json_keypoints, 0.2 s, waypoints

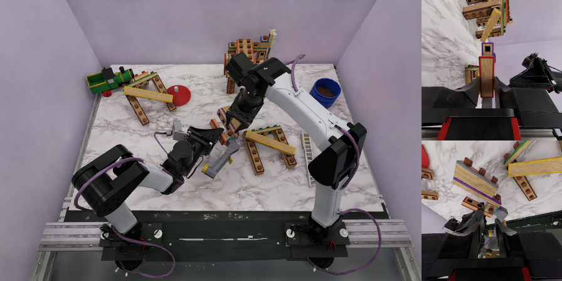R 312 -32 193, 18 13 -97, -53 -82 -21, 31. L 318 18 132, 88 -47 -10, 0 -20 98, 31. Camera -107 49 848, 48 -1 -88, -1 -100 0
{"right": {"points": [289.7, -48.2, 310.3, 325.1, -11.5, 198.8, 298.3, -53.1, 188.0]}, "left": {"points": [212.7, 74.0, 143.9, 318.2, 12.8, 157.1, 318.0, 23.1, 106.9]}}

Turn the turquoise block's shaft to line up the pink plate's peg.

{"right": {"points": [288.6, -48.0, 300.3, 321.1, -18.3, 186.0, 294.2, -59.8, 178.5]}, "left": {"points": [212.7, 74.0, 143.9, 318.2, 16.0, 141.8, 318.1, 20.0, 122.2]}}
